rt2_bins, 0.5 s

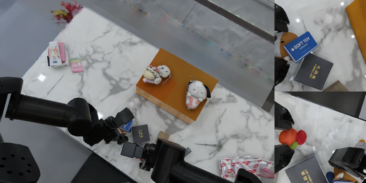R 228 49 32, -8 19 -98, 95 31 -1, 29. L 264 201 38, 28 -11 -95, -37 -93 0, 52. Camera 185 57 1122, 24 16 -96, 55 -83 0

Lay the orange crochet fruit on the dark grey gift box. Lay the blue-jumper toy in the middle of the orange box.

0 128 128 128 128 128 128 255 128 128 128 128 128 128 219
